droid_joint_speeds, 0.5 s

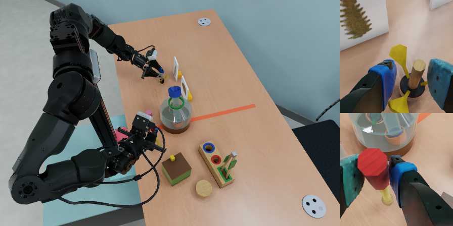R joints -63 50 24 125 32 29 2, 178 -150 238, 61 65 -46, 73 -68 0, 16. L joints -18 -50 67 47 -50 -20 -32, 306 258 58, 75 -42 -50, -49 -87 0, 21. Camera 122 -561 922, 15 55 -82, 96 -27 0

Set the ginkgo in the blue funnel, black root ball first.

[0.00, 0.00, 0.00, 0.00, 0.00, 0.00, 0.00, 1.00, 0.00, 0.01, 0.01, -0.02, 0.00, 0.00, -0.03, 0.95]
